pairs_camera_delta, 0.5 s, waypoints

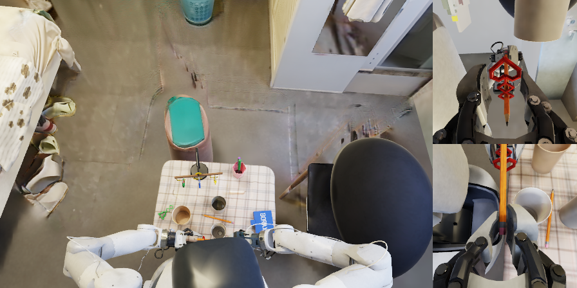R 55 420 1199, -88 18 44, 3 -90 43, 7. L -70 431 1235, 99 11 10, 5 -91 41, 37. Camera 1433, 2 -42 -91

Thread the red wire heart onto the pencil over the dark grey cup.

R: position x=-14 y=-1 z=-2 rotation rx=+0.0 ry=+0.0 rz=-0.1 grip=-7 | L: grip=-37
